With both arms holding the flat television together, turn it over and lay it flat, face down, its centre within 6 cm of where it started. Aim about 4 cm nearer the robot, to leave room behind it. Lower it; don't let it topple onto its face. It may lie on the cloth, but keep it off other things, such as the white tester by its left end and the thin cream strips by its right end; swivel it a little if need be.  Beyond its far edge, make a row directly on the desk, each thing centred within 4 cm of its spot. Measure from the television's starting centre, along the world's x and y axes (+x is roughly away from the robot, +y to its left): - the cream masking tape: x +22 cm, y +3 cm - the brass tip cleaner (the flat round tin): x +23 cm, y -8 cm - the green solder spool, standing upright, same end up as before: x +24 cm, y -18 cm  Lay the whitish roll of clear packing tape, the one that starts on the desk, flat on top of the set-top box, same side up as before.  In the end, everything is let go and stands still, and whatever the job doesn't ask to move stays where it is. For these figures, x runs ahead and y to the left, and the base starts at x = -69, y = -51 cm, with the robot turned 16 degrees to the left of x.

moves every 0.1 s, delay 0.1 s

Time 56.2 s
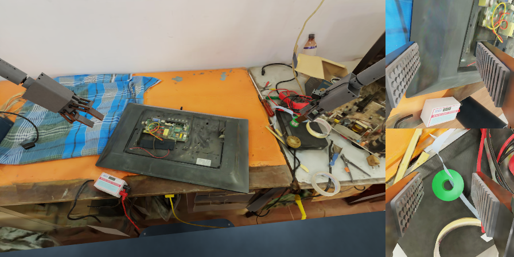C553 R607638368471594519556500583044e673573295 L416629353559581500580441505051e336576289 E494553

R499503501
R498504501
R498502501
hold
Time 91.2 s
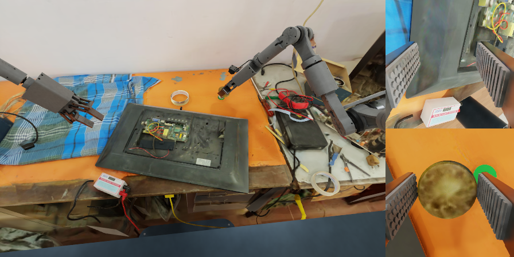C553 R527640410459586531563502578053e602596329 L416629353559581500581441505051e336576289 E494553

R460528526500508500500e457495505
R464526519500506499500e462494503
R469522511500504498500e467494502
R478517505e476496500
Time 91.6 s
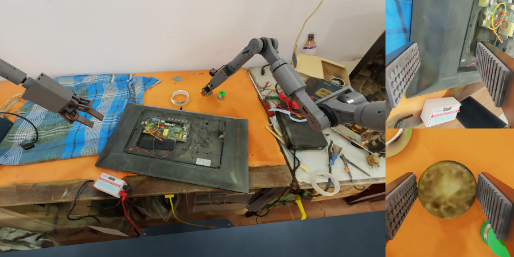C553 R515650417463586534569501573053e589594330 L416629353559581500581441505051e336576289 E494553

R486509503501501499500e486498500
R494503501e495499500
hold
hold
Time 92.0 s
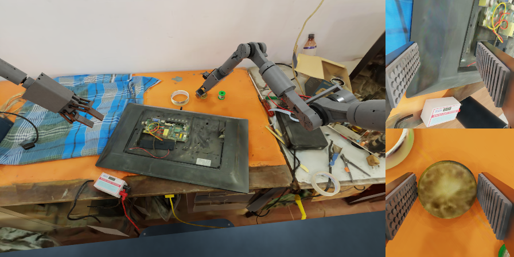C553 R511653418464586535570499572053e583593330 L416629353559581500581441505051e336576289 E494553

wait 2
R500503500
R500506500
R499508499
R499510499499500501500
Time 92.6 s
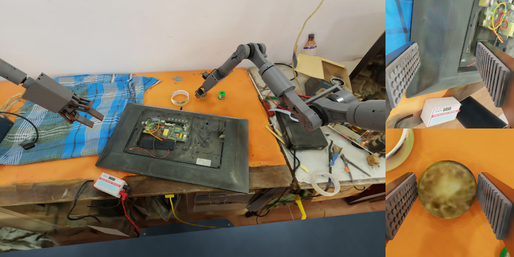C553 R511654418464586536570500571053e583594330 L416629353559581500581441505051e336576289 E494553

R500508499
R500506499
R500503500
R500502500
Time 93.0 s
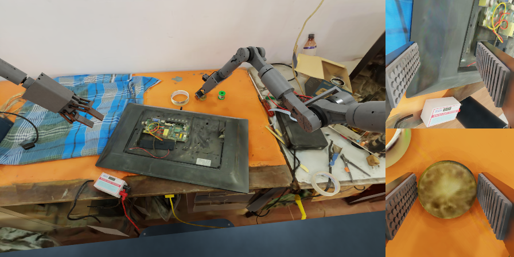C553 R510656419463586536570501571053e583594329 L416629353559581500581441505051e336576289 E494553

R500502500500500500518
R500502499500499499518
R500501499500499499515
R500500500500500500505
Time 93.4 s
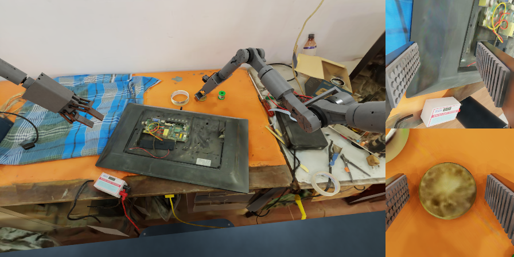C553 R511657418464586535570500572069e583594329 L416629353559581500581441505051e336576289 E494553

hold
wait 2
R500498500
R500496500
R500491500
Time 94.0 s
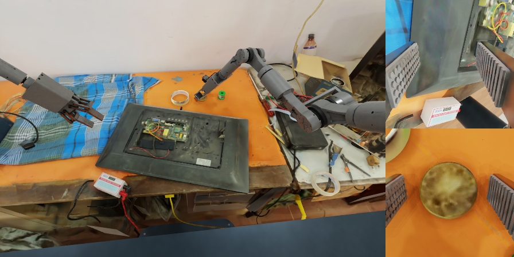C553 R511656418463586535569500572069e583594329 L416629353559581500581441505051e336576289 E494553

R500487500
R500491501
R500491501
R500488500
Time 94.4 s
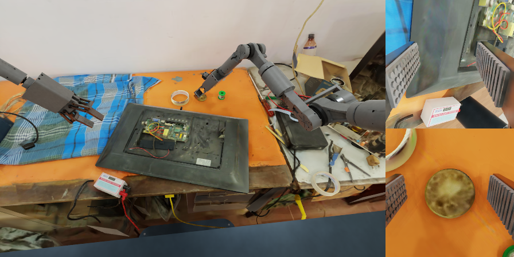C553 R511653417464587535569500572069e583593330 L416629353559581500581441505051e336576289 E494553

R500487500
R500494500
hold
hold
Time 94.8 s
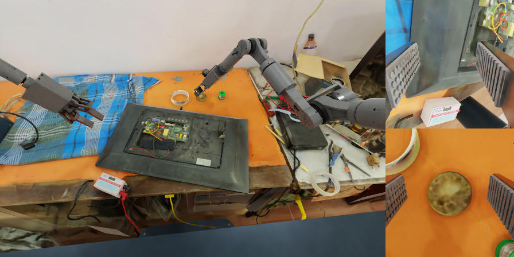C553 R511649418464586535569500572069e584593331 L416629353559581500581441505051e336576289 E494553

hold
R504499499500499500500e504501500
R514497494499496501500e516505499
R527495486499491502500e531510496
R539493477500487501500e546513493
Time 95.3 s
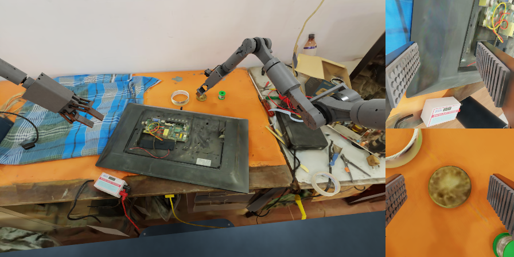C553 R516648414460586531564502577069e592594330 L416629352559581500581441505051e336576289 E494553

R547492466501483500500e555513489
R551490455502478500500e561511485
R552490443502475498500e563507481
R550491435502473497500e561503479
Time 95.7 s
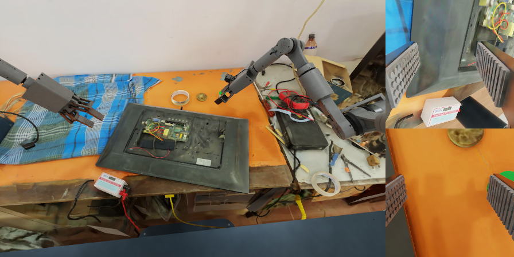C553 R538642390451586516530499595069e617598323 L416629353559581500580441505051e336576289 E494553

R546493432502473496500e555499479
R540495435501476496500e546496480
R532497447500480496500e535495484
R519499468500488498500e520497491
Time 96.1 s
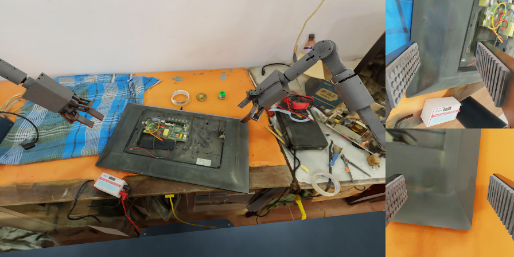C553 R552640367452588501498498600069e633598317 L416629353559581500580441505051e336576289 E494553

R508500489500496499500e508499496
R502500498
hold
hold
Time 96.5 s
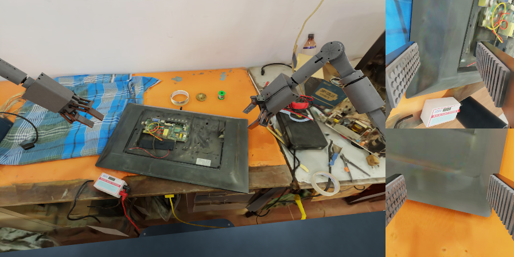C553 R554640364453588499495498600069e637598315 L416629353559581500580441505051e336576289 E494553

hold
R503501499501499500500e502500498
R511503494501496499500e507500495
R523505487501492498500e513498492
R533506481501488497500e520496488
R541506475501484496500e524494486
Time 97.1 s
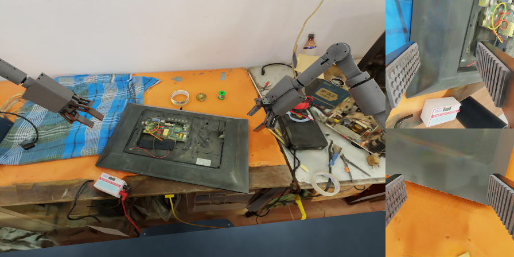C553 R565642357457590494479496598069e644596311 L416629353559581500580441505051e336576289 E494553

R547505470501481496500e527493483
R549504467500480497500e529491481
R551502464500478497500e530489480
R552500462500477497500e530486479
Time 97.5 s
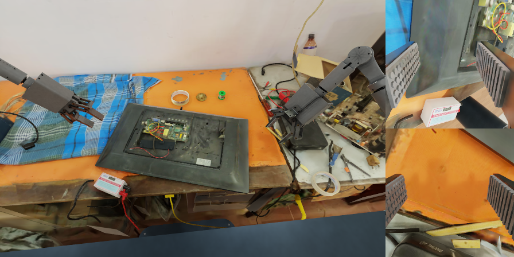C553 R583643344464592484451496587069e654593304 L416629353559581500580441505051e336576289 E494553

R549497461499477498500e528485480
R546495460498477499500e525485481
R542493464498478499500e522484483
R536492468498481500500e519484486
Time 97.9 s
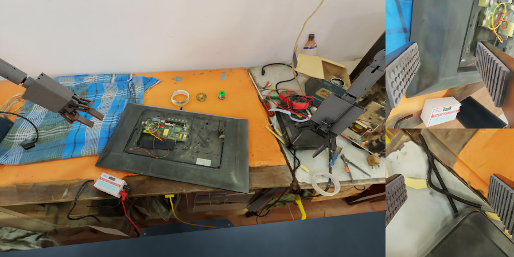C553 R604640326474592469421498562069e665586296 L416629353559581500580441505051e336576289 E494553

R529492474498484500500e515487488
R522494480498488500500e510490492
R511496489499494500500e506494495
R504498495e503497498
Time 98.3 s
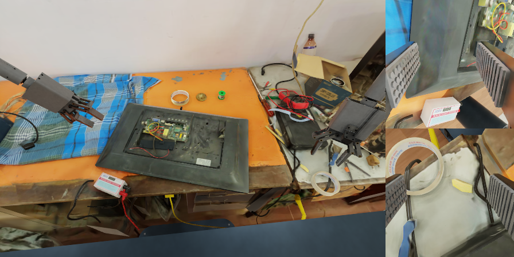C553 R612638319479591464413499550069e669583293 L416629353559581500580441505051e336576289 E494553

R501500499
hold
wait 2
R500502498500499500495
R499504497500499501495
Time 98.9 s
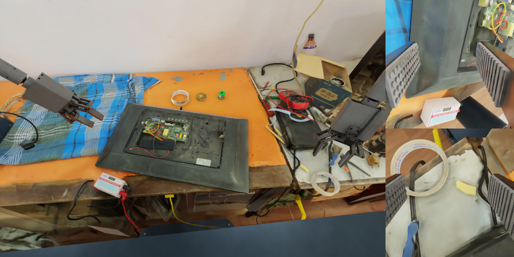C553 R612638319479591464413499549067e670583292 L416629353559581500580441505051e336576289 E494553

R498506495500500501495
R497508493499500500494
R497509493499500500494
R497509493500500500494
